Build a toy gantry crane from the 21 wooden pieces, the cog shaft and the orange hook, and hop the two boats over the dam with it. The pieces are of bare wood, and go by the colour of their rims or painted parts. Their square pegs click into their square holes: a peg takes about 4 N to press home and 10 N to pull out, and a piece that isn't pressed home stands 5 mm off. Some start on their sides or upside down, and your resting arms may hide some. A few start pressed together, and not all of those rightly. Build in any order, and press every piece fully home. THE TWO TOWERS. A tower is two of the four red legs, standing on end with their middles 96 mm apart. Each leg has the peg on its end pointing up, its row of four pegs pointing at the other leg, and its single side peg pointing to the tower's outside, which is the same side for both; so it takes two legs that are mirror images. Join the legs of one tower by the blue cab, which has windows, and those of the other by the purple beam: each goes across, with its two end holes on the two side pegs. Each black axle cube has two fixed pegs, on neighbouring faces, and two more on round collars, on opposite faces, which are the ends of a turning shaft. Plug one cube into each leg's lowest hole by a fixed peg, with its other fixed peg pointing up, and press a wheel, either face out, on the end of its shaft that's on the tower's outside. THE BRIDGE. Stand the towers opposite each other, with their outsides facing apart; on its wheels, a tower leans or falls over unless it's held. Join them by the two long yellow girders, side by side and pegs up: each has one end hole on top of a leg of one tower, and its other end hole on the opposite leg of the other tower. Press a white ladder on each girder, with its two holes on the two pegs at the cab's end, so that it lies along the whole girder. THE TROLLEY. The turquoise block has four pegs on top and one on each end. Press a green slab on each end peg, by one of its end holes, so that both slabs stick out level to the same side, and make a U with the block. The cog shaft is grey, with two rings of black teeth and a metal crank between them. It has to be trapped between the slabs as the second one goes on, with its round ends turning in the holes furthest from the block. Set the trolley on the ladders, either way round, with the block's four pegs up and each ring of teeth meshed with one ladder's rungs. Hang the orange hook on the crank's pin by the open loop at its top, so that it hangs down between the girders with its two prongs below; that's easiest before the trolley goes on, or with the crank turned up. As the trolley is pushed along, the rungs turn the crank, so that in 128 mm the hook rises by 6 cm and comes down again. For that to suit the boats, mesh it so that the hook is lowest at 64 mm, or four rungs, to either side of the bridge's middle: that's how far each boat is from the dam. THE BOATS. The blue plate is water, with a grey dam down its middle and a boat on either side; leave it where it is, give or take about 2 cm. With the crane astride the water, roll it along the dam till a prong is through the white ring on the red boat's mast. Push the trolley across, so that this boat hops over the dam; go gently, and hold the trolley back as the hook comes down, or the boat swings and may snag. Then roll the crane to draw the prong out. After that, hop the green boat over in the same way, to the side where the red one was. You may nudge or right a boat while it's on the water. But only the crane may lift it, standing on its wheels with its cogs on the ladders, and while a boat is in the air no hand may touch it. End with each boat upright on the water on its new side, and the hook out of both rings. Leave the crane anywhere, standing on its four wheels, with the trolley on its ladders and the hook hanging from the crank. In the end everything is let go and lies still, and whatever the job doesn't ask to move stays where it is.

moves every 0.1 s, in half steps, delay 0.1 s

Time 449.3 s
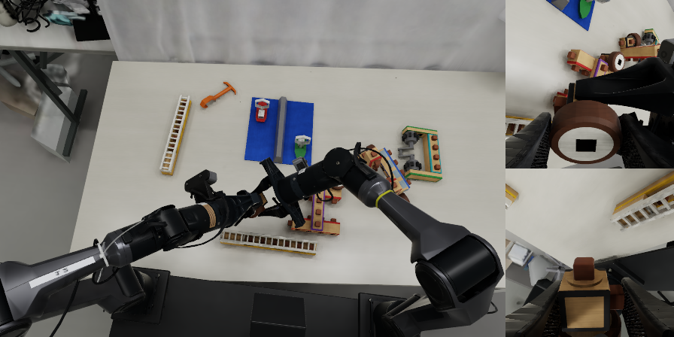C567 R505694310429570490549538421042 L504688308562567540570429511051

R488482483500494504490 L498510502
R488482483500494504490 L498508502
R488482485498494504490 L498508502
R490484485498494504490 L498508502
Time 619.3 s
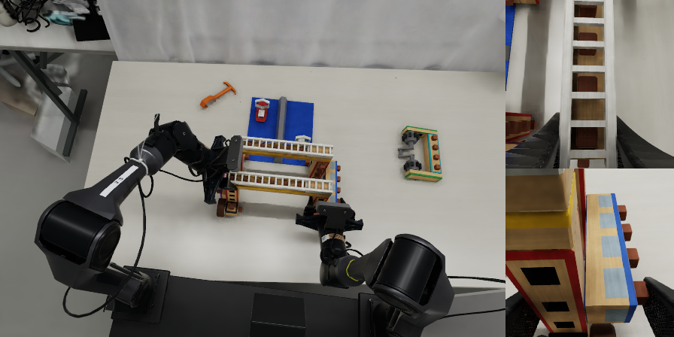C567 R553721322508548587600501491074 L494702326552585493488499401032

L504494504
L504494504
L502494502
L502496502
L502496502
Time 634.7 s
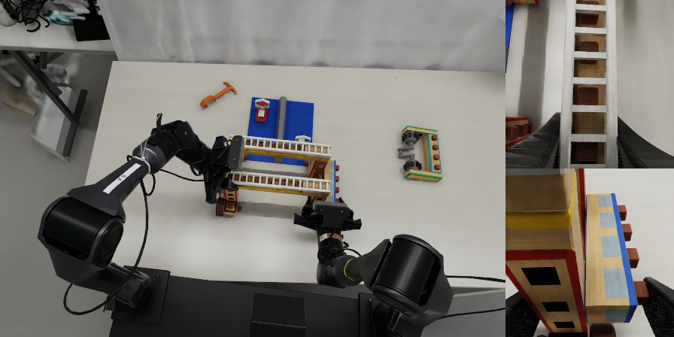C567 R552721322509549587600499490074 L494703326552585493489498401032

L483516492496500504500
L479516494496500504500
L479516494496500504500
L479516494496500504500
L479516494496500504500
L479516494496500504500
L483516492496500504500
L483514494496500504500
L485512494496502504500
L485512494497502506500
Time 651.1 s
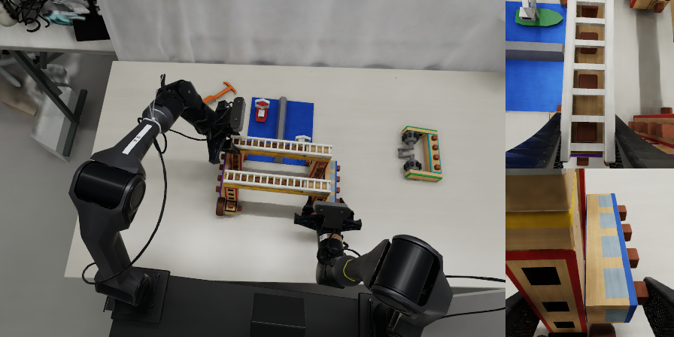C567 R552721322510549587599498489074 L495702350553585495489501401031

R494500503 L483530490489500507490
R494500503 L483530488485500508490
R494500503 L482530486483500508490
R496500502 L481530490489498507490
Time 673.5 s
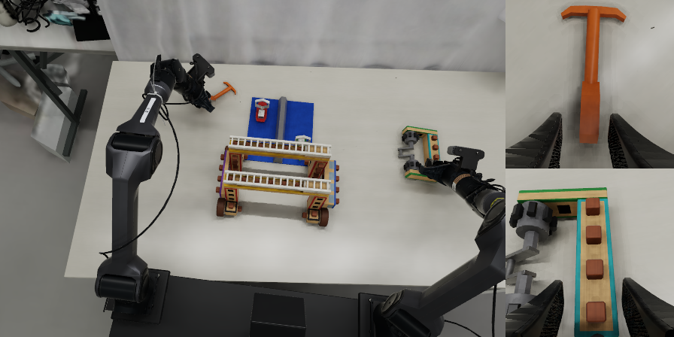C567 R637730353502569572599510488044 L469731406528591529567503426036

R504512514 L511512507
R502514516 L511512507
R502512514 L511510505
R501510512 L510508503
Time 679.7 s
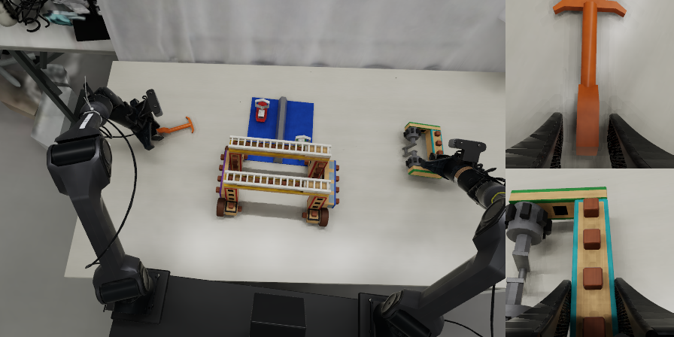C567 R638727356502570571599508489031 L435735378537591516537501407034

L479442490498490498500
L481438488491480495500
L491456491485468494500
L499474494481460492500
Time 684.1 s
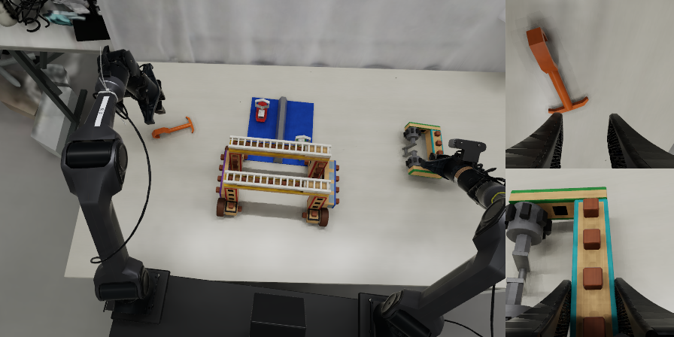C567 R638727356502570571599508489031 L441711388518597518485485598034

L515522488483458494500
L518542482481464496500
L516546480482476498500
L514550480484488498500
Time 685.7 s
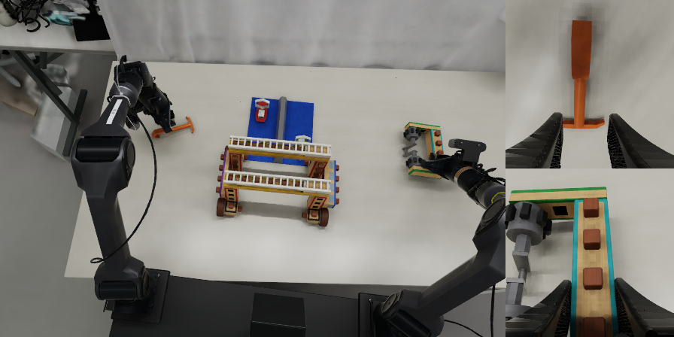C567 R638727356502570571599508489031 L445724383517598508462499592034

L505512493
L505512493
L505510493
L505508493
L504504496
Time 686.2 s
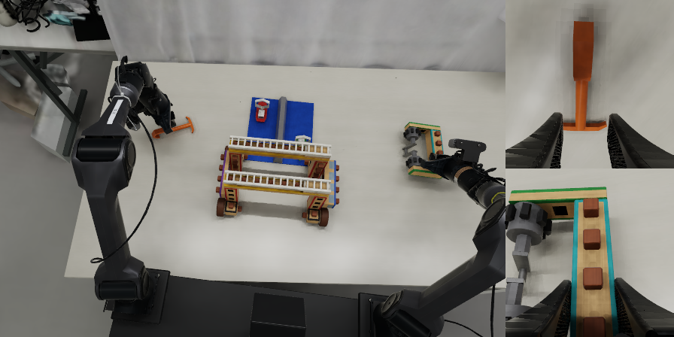C567 R638727356502570571599508489031 L445725383517598507463500593034

hold
hold
hold
L504520502
L506536503
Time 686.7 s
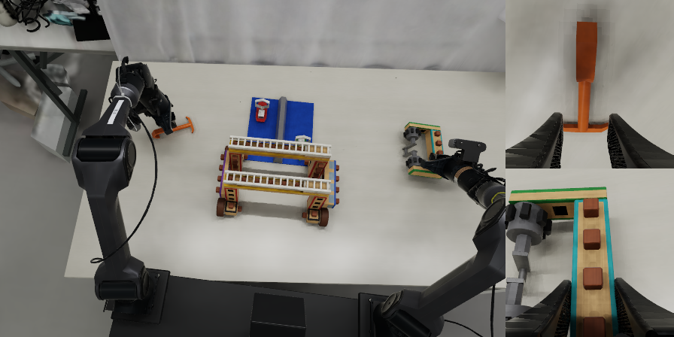C567 R638727356502570571599508489031 L445726383517598507463500593034

L508544503
L506530503
L506522503500498500500
L505518506
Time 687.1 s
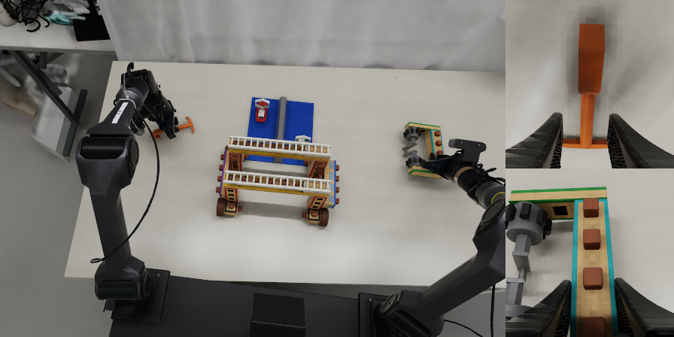C567 R638727356502570571599508489031 L446732382517598506463501593034

L505520506
L502520504
L502514504
L502512504
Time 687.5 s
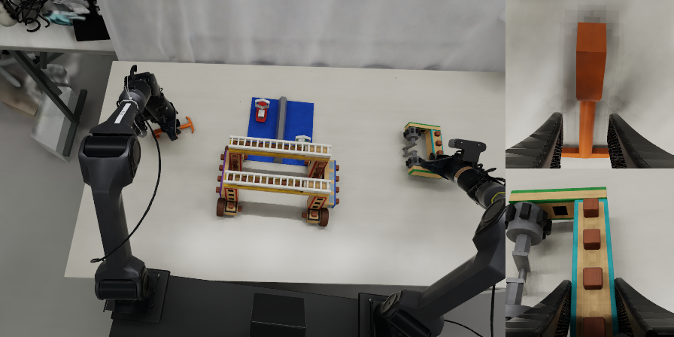C567 R638727356502570571599508489031 L447735383517598506463501593034

L504512504
L502512504
L502508502
L502506502
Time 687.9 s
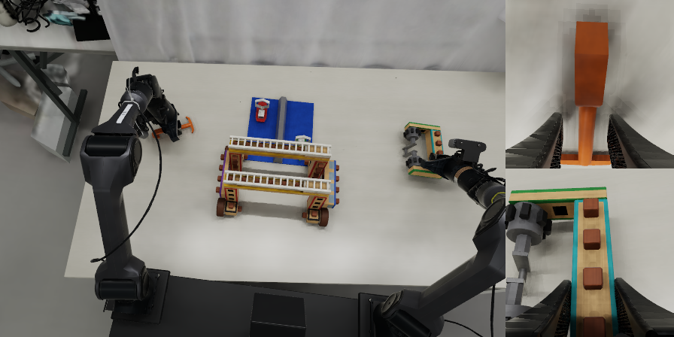C567 R638727356502570571599508489031 L447737383517598506463501593034

L502504502
hold
L500500502500500500466
L500500502500500500466
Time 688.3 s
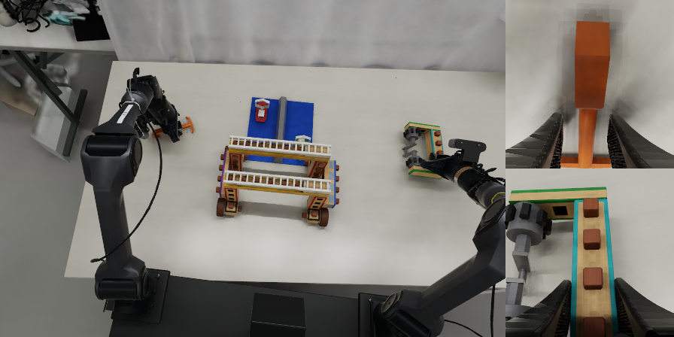C567 R638727356502570571599508489031 L447738383517598506463501593027

L500500502500498500481
L500498502500498500489
L500500502500500500489
L500500502500500500489
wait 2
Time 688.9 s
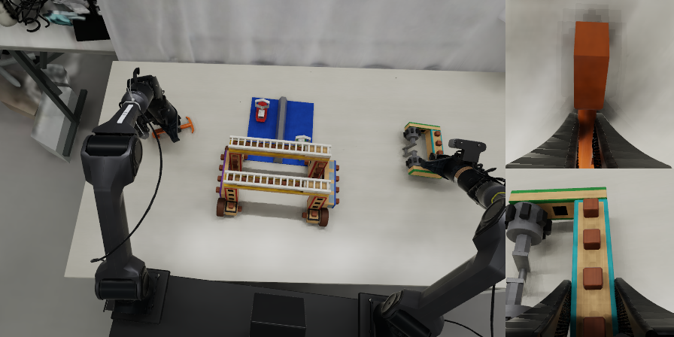C567 R638727356502570571599508489031 L447738383517598506463501593012

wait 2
L500474500502502502490
L500450500504504504490
L504434502513516511490
L506422503522526520490
L508426503527534523490
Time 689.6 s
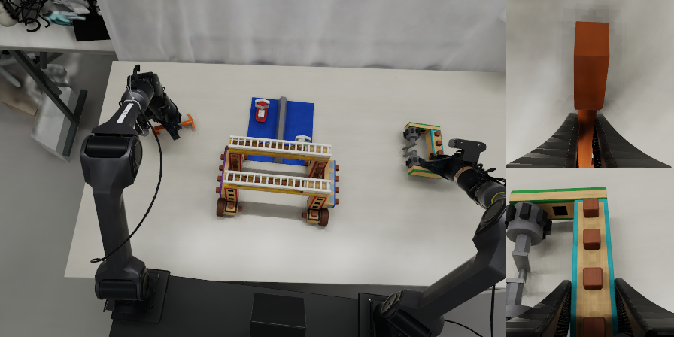C567 R638727356502570571599508489031 L449732384515598509466497594012

L508436503529536525490
L509442505529538525490
L509440505529538525490
L510438503531538525490
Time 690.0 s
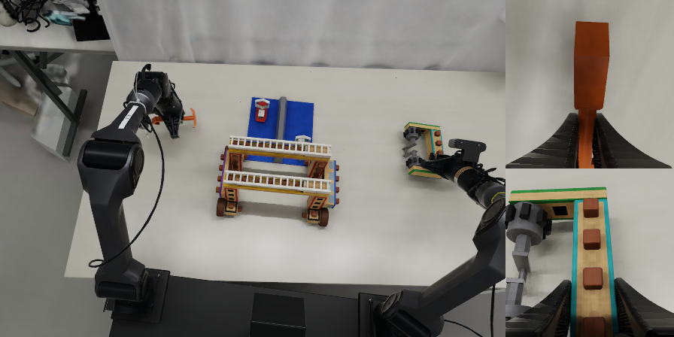C567 R638727356502570571599508489031 L452722384506598521488479597012

L512436503531538525490
L514436502531538525490
L516434502531540525490
L520434500531540525490
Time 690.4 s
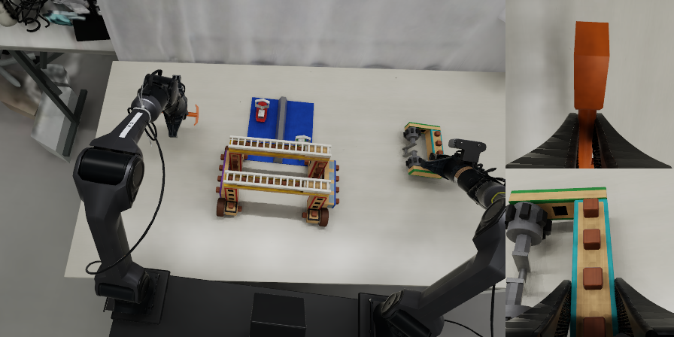C567 R638727356502570571599508489031 L455714384500594535511465593012

L522434498531540523490
L524434495531540523490
L525432493531542523490
L527432491531542523490
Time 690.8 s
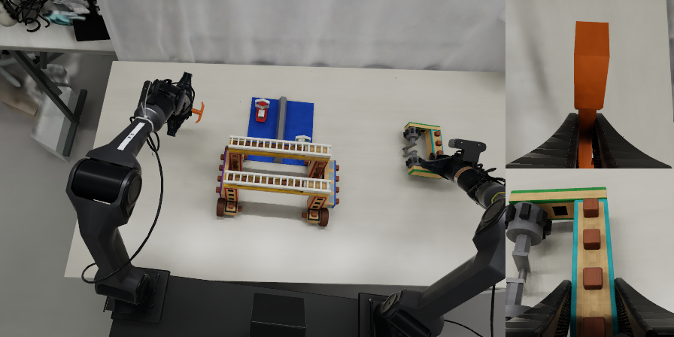C567 R638727356502570571599508489031 L459705383499587549534454582012

L531432488531542523490
R498476518503502492490 L527440489528536519490
R496454539506502483490 L525446489526532517490
R496434553509502475490 L523452489524530515490
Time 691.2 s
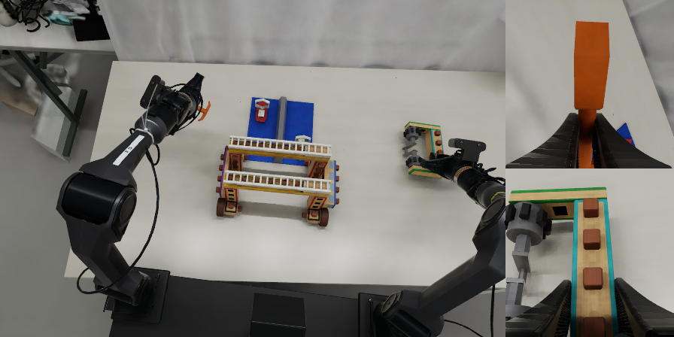C567 R637726357504570572599506489031 L464697381502580560554448567012

R501442544510502479490 L515462492517522512490
R501436542510504479490 L515462490517522512490
R495432543510504479490 L517460488519522512490
R493422547509506477490 L522454485522526514490
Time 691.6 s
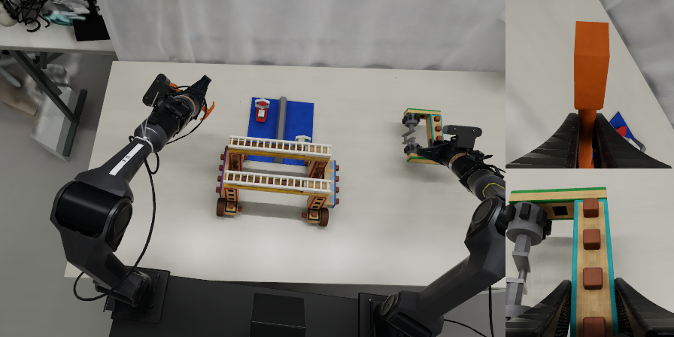C567 R635717364512566575599495489031 L467693379505576565563447556012

R494434537508504481490 L517460490517520510490
R488432534508504483490 L519462488517522510490
R480428533508504483490 L520462484519524512490
R478420535510506481490 L524458481522528514490
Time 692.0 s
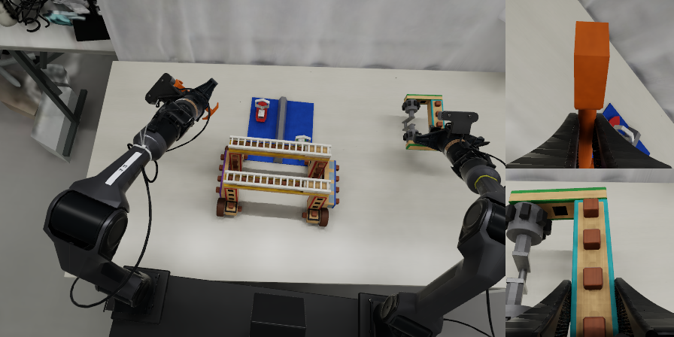C567 R632708370518562577598487488031 L471689377509571570571446545012

R485432530509504487490 L519462486517522510490
R477432525509502487490 L518462484519522510490
R468428524507504489490 L522462479519524512490
R464420522507504487490 L526460477521526512490
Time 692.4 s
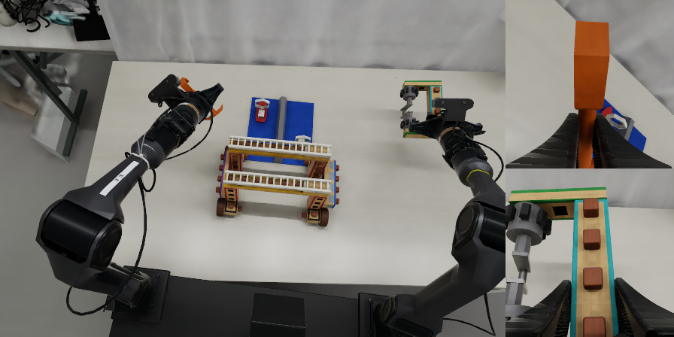C567 R627699375522558579597480487031 L474685374514566574578447532012

R472434519507504491490 L520464484517520510490
R468434516507502495490 L520464480519522510490
R459432513506502495490 L521464475519524510490
R453424509503502494490 L527462471521528512490
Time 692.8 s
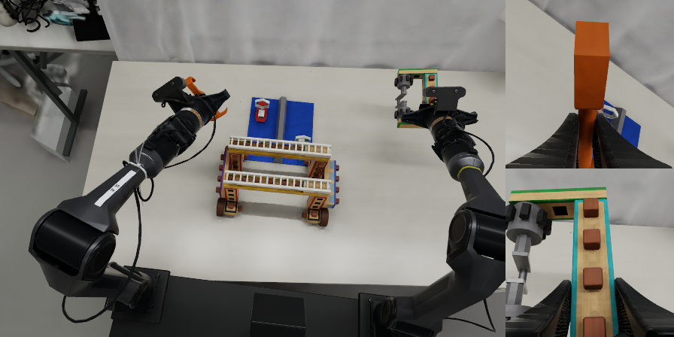C567 R619691377525554580596478486031 L478682371520561577583448520012

R463436508503502494490 L520468480517522510490
R456438505504498498490 L522468477519522510490
R448440500 L523466471519524510490
R439434499502496498490 L528464465521526510490
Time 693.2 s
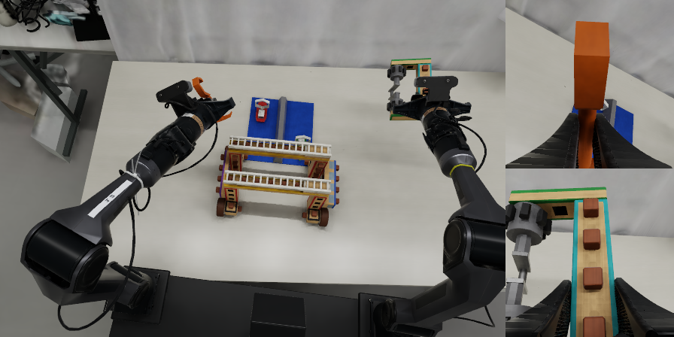C567 R611683378525554580596477486031 L482678367526556578587452506012

R456444501 L521468473519520508490
R451444498502494500490 L521470471519522508490
R443444492502494502490 L522470467519522508490
R434440487500494500490 L526468461521526510490
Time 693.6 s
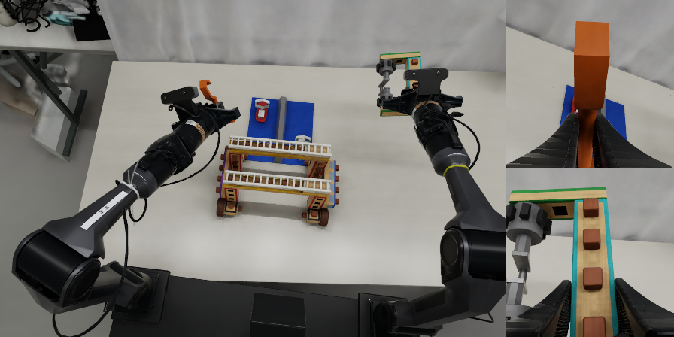C567 R603677377522555580597477489031 L485675363532552580589455494012

R449448492 L521472471517520506490
R447448490502492502490 L521474469517522506490
R442450485500490504490 L522474463519524508490
R433448479498488504490 L525472455521526510490
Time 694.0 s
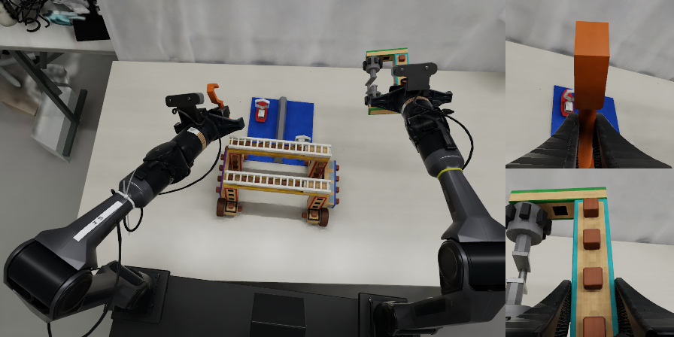C567 R593672375518557580597479493031 L488673359539547579589459481012

R448454484500492502490 L518476466517520508490
R446454482502490502490 L520478463517520506490
R441454477500488504490 L520478460519522506490
R432452472498486504490 L525478451521526508490
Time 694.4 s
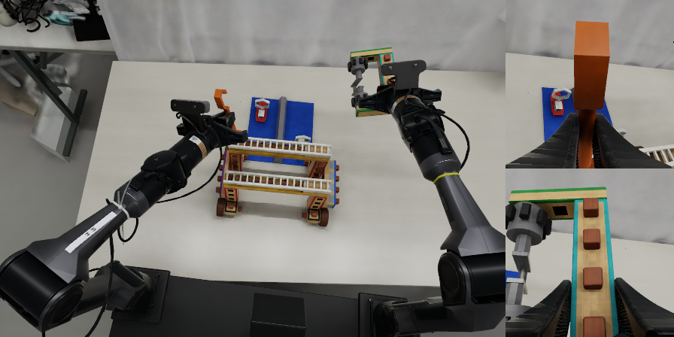C567 R581667371511560579598482500031 L492670352547542577588466466012

R447458480500490504490 L518480462519520506490
R445458476500488504490 L518482460519520506490
R440458471498486504490 L519482456521522506490
R433454463496482504490 L522482447523526505490
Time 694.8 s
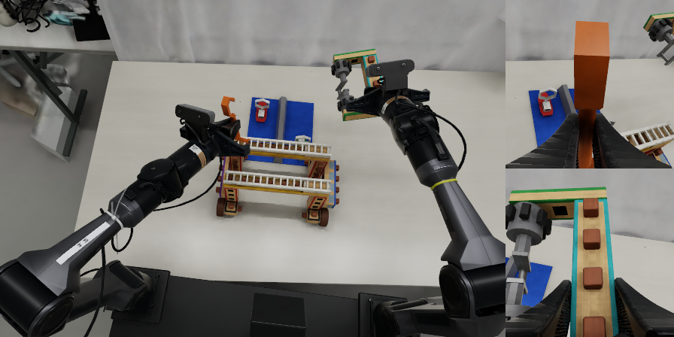C567 R571663366504563578599485507031 L496668346554539574584473453012

R451460473500486504490 L516484460519518504490
R450460471500486504490 L515484458519518504490
R446460466498484504490 L515484454519520504490
R437458457497480506490 L518482446521524504490
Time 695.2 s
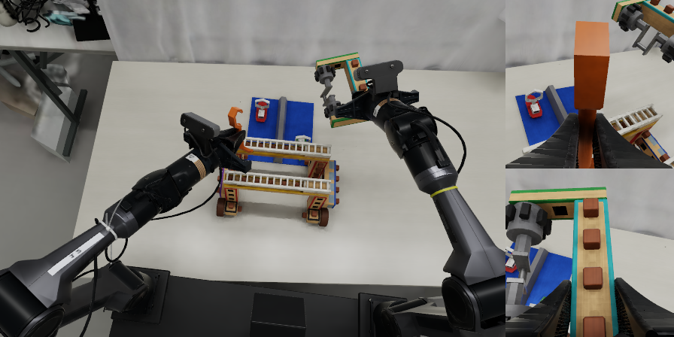C567 R562659361495565575598488517031 L498667340561535571579480442012

R450462467500484504490 L513484458516520502490
R452462465500484504490 L513486456516520502490
R447462460500482504490 L514488450519524504490
R440460450499478506490 L517488440521526506490
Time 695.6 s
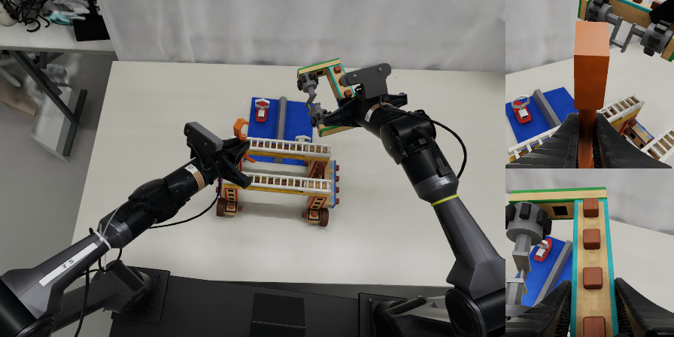C567 R552656354486567572596492527031 L501666333568532566572486432012

R455464463500484504490 L513488454517520504490
R455464461498482504490 L511488452519522504490
R452464453498480504490 L510490449521524504490
R450462447498478504490 L511492440521526504490
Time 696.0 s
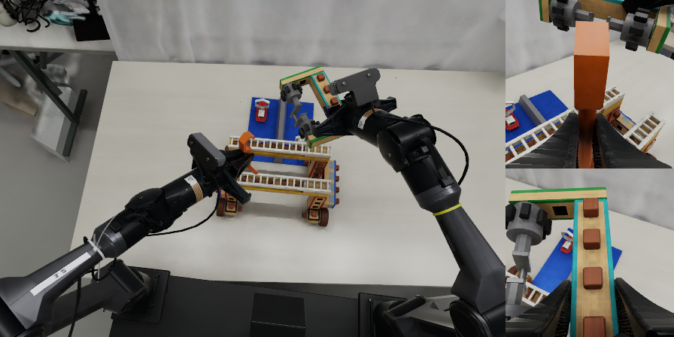C567 R544652347476569568593495537031 L503666326575529560564494424012

R459464456501482506490 L508492451517522504490
R465468462500484504490 L505492469512514503490
R470470467500484504490 L502494484508508501490
R475472471500486504490 L501494490
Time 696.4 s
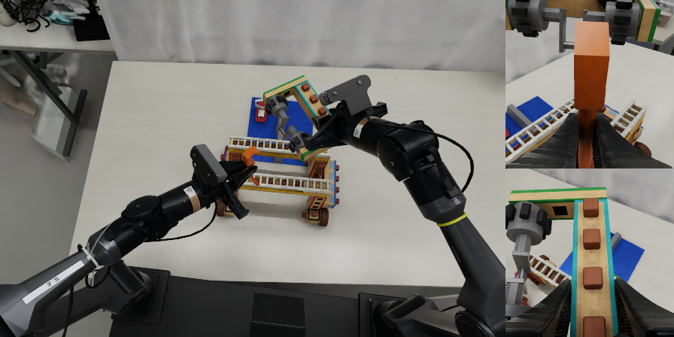C567 R537649340467570563588499547031 L504665321579527555558500418012

R479474474502488504490 L499494492
R481476478502490502490 L499494492
R486478481502492502490 L499492492
R488478485502494502490 L499494494
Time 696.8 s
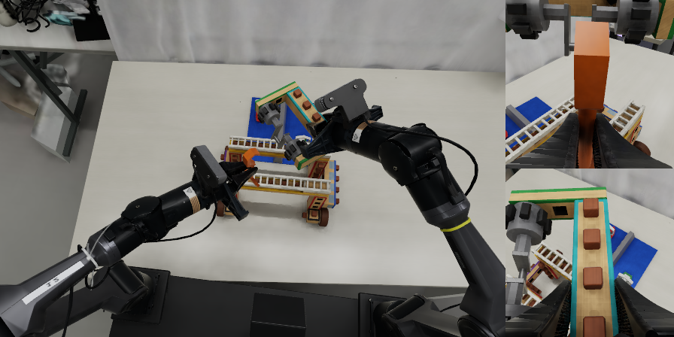C567 R534648335463571560585501552031 L504665320579526555557501418012

R488478487502494502490 L500496496
R488478487504494502490
R488478485504494502490
R493480491504496502490
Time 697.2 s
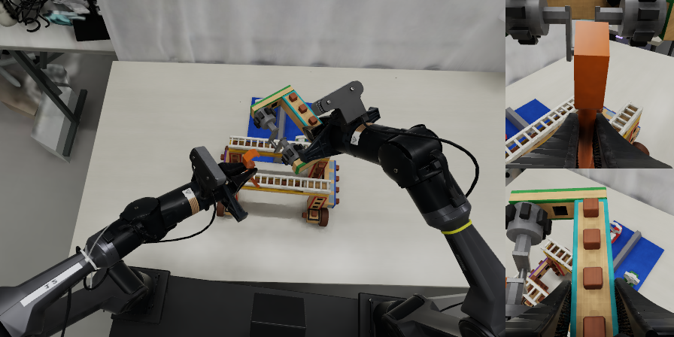C567 R532647333461571559584501554031 L504665320580526555556501417012

R497484494
R498484498
R500484500
R500486500
R500486502
R500488502
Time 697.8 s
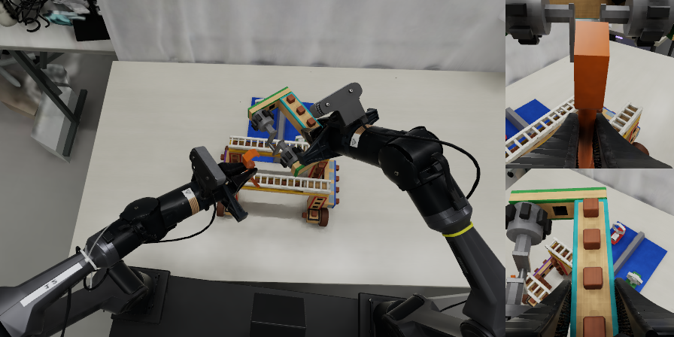C567 R531646332460570559583501556031 L504665320580525555556501417012

R500490502
R500494500
hold
hold
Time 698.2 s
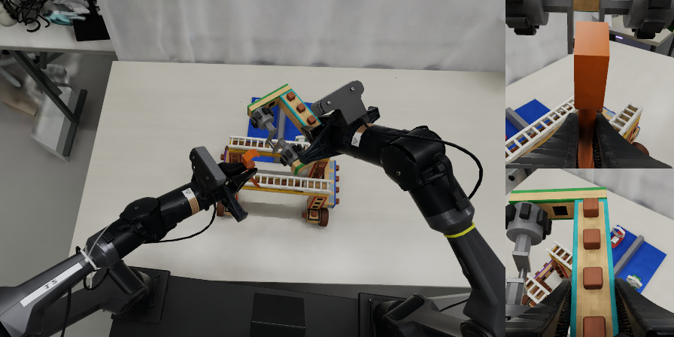C567 R531644332459569559583501556031 L504665320580525555556501417012

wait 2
L507498507
L516496512498498500490
L516496512
L516498516
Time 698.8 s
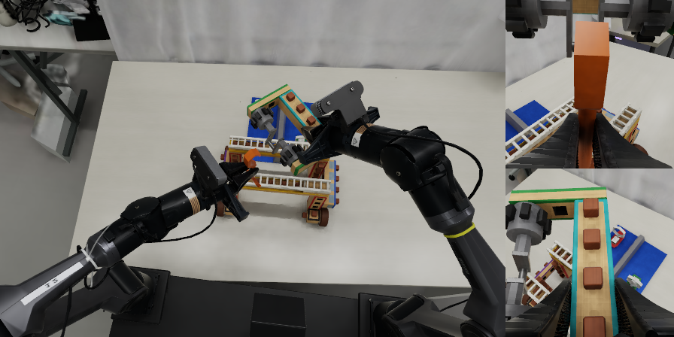C567 R531645332459570559583501556031 L506664320580525554556500417012

L514502519
L514502520
L516502520496498502490
L516502520
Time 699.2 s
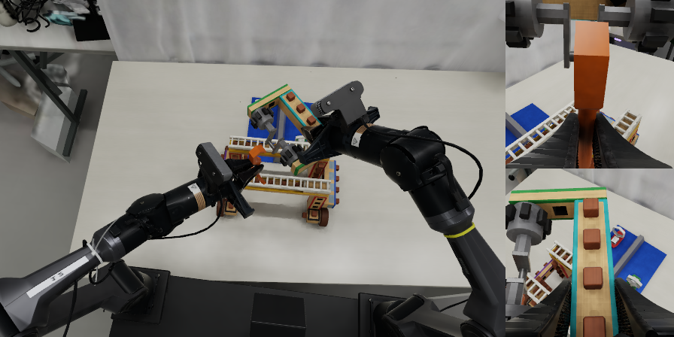C567 R531644332459570559583501556031 L508663321580525554556500417012

L516502518
L512502515
L508502513
L505504511
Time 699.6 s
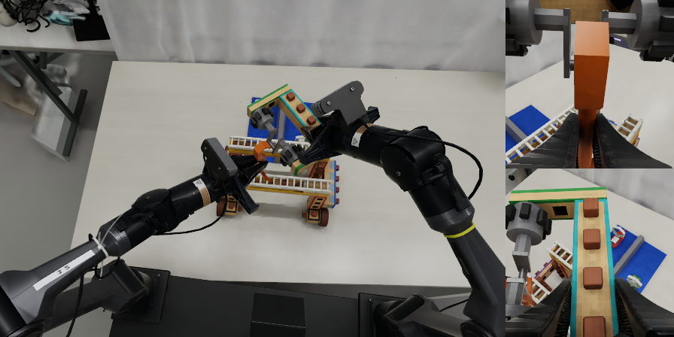C567 R531644332459570559583501556031 L510663323580525554556499417012

L503506510
L503506508
L501504508
L501504508
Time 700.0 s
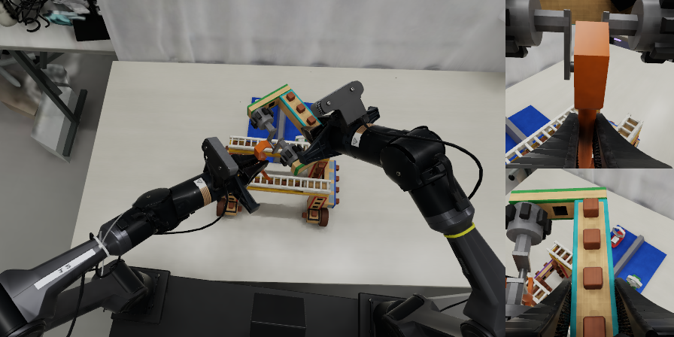C567 R531644332459570559583501556031 L510663323580525554556499417012

L501504508
L501504506
hold
hold
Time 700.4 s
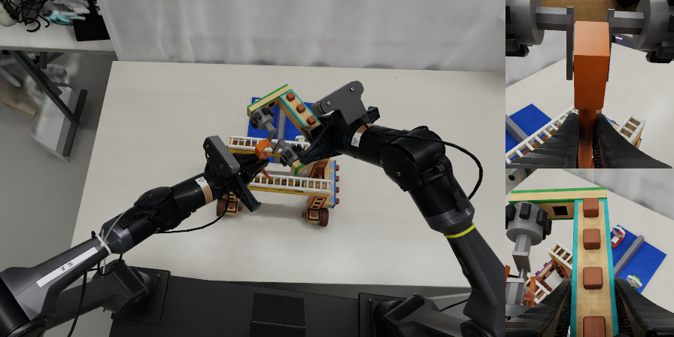C567 R531644332459570559583501556031 L510664324580526554557499418012

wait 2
L500498500
L500498500502502498490
L504498502
L510498503
L513500505
